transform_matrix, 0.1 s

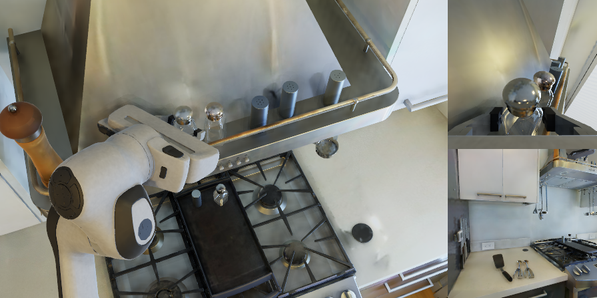R 477 -88 877, 52 -70 -49, -79 -61 4, 49. Camera -1 -2 1566, 50 -17 -85, -33 -94 -1
matrix: 0.323 -0.794 0.516 0.477 -0.369 -0.607 -0.704 -0.088 0.872 0.037 -0.489 0.877; gripper: 0.049

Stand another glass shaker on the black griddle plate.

matrix: 0.338 -0.733 0.590 0.467 -0.365 -0.680 -0.636 -0.096 0.868 -0.001 -0.497 0.928; gripper: 0.044
